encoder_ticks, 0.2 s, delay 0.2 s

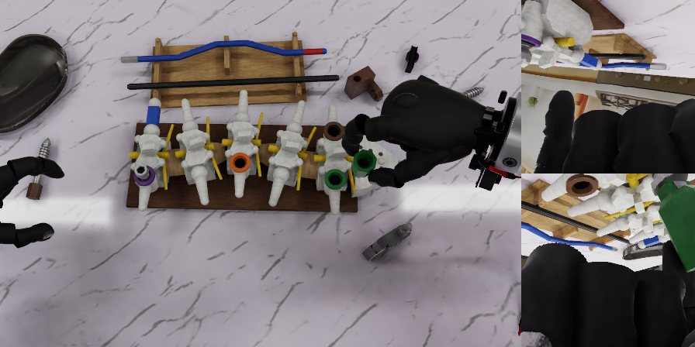R joints -57 -27 26 -97 -28 -32 -7, 372 -114 155, -37 63 -68, -83 -56 -7, 24, tips -15 -125 207, -7 -154 200, -24 -125 103, -9 -127 94, 10 -120 89. L joints 124 -34 -90 -95 42 -30 27, 340 282 110, 1 -79 -61, 98 -12 18, 54, tips -23 125 203, -12 187 196, -15 136 94, 0 136 82, 16 127 79. Camera 151 -2 700, 35 2 -93, 0 -100 -2
1401,1740,2347,944,1733,1680,1966,24,-15,-125,207,-7,-154,200,-24,-125,103,-9,-127,94,10,-120,89,3460,1660,1029,972,2526,1706,2355,54,-23,125,203,-12,187,196,-15,136,94,0,136,82,16,127,79

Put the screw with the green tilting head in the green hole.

1388,1696,2346,958,1879,1738,2018,8,-15,-125,207,-7,-154,200,-24,-125,103,-9,-127,94,10,-120,89,3460,1660,1029,972,2526,1706,2355,56,-23,125,203,-12,187,196,-15,136,94,0,136,82,16,127,79
